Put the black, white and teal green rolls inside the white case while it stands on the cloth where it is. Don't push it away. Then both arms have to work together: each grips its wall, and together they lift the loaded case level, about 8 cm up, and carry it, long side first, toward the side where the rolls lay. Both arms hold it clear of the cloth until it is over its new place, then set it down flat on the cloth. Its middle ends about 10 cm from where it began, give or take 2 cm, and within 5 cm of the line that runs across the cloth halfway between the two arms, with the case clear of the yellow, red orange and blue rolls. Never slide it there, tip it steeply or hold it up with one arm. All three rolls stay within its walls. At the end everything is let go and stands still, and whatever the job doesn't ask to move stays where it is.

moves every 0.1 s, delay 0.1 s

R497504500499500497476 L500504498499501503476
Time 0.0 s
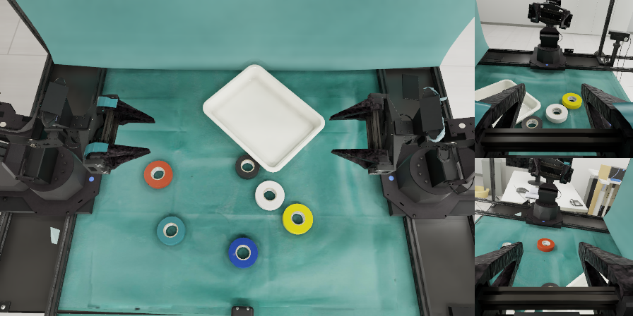C567 R542646323400502502502485599063 L457646323600499496496493400062

R494507501497500495476 L500507496497501506476
R488515501494501489487 L500515493495502512486
R483517502491502485500 L501518489492503516500
R480518502490503483500 L501519486492504518500
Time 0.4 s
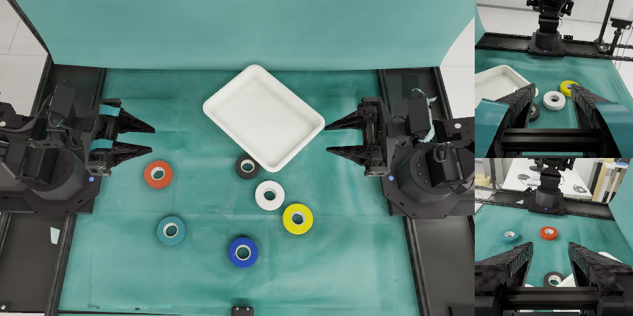C567 R541651324400510502501488599039 L456650323600507495496490401039

R478517502489503482500 L502520485491503519500
R478517502490503482500 L502520486491502519500
R478517503490504482500 L502520486492502519500
R478517503490505483500 L501519486494501519500
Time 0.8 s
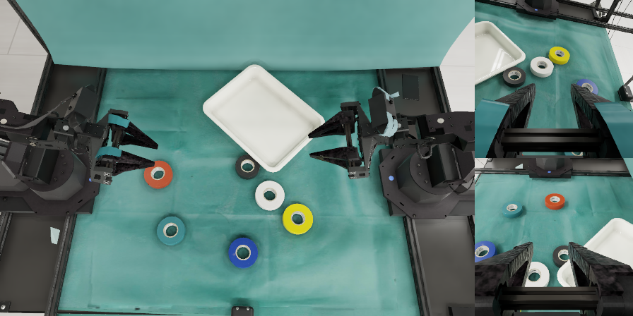C567 R534662324407537502503501600039 L456660318594533489497476403039

R478516503490506483500 L501520486495501520500
R478516503492506483500 L501519486496501519500
R478516503493506483500 L501519487496500519500
R478515503493506483500 L500520487496499519500
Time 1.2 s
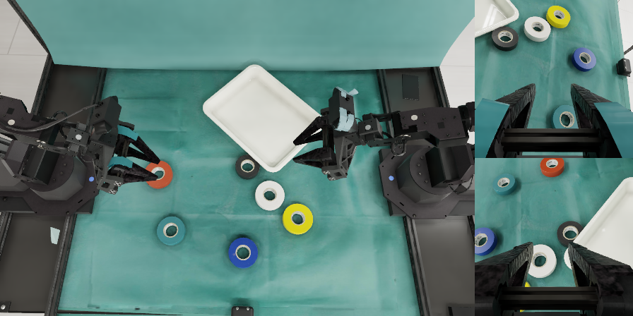C567 R527672325419559503512512599039 L455670313582555486504470405039

R477514503492507484500 L500520486496499520500
R477514503492508484500 L500519486497499519500
R477514504493509484500 L501519486497498519500
R477514504494508483500 L501519486498497519500
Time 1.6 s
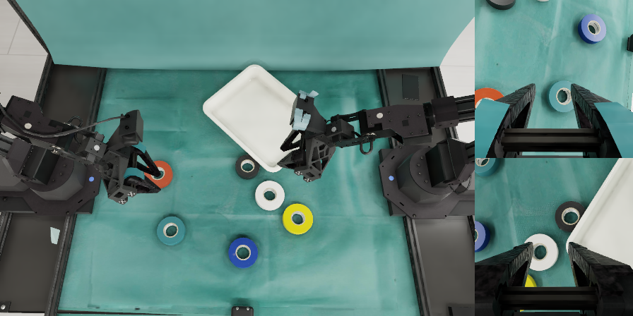C567 R521681326436577503524517596039 L454679309565574485514468406039

R477514504494508483500 L500519486499497519500
R477513504494509484500 L500518486500497519500
R477512504494510484500 L499519487501496519500
R477512504495510484500 L500519487502496518500
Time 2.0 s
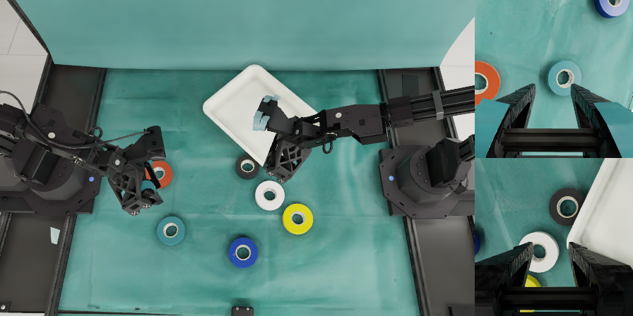C567 R514691327457590502538516591039 L453688305545588486527472408039

R477512504496510484500 L499520487503496518500
R477512505497510484500 L499519487503496517500
R479509504497509486500 L500516488503496516500
R483501504498507491500 L500510491503497511500
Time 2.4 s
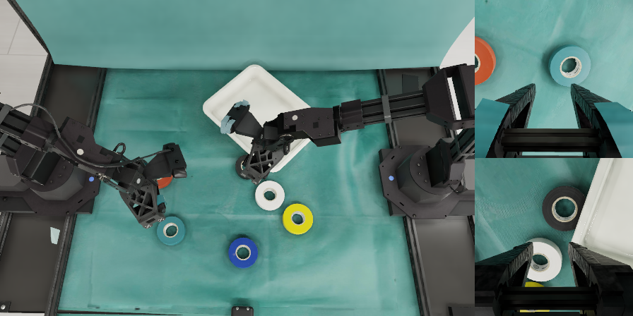C567 R508700328480598501552510585039 L451697301523597492537483409039

R486498504499506493500 L500507492502497509500
R486496504500506495500 L501506491502498507500
R487495503500505495500 L501505493502498506500
R488493502500504497500 L501503493502498505500
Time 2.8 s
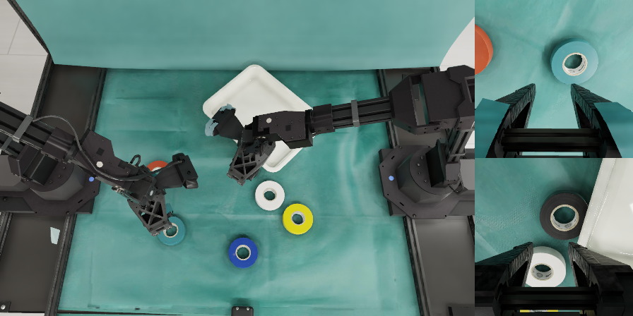C567 R504705329493600500559504580039 L451702299510599496542492410039

R488491503500504498500 L502502494502498504500
R490488502 L502499495
R491488503500502500500 L502499495501500502500
R490489503500503500500 L502500496501499502500
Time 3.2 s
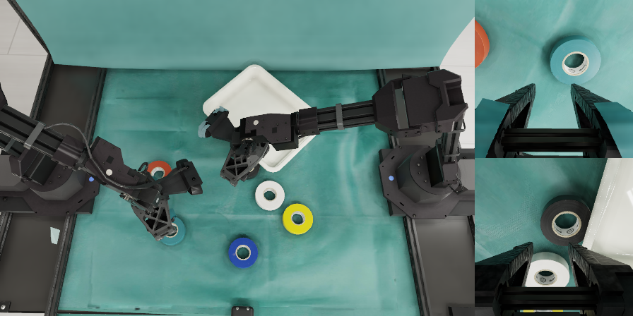C567 R503708329500600500562500578039 L450704298504600498544496410039

R490489503500504499500 L502500495501498503500
R491487503 L503498496
R493485502 L503496497
R494484502500501503500 L503495497
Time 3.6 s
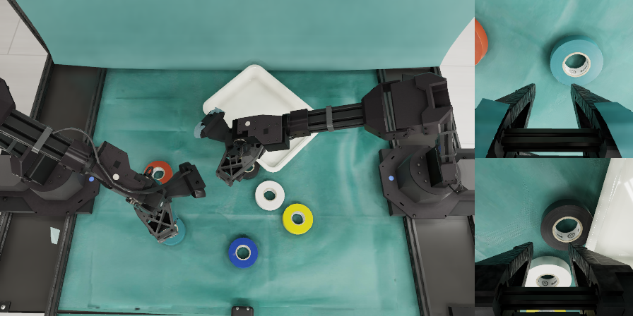C567 R502710330505600500564497577039 L450706297499600500545500411039

R493483502500501504500 L502495497
R494483502500501504500 L503494497
R494482501500501504500 L501495498
R495484502501500504500 L501496499
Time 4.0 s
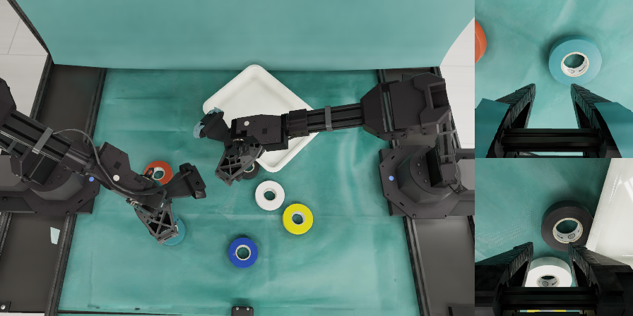C567 R501709330505600500564497576039 L450705297499600500546500411039

R496485501501500504500 L501496500
R497489500 L501498499
R499494501 L501498499
R499497501
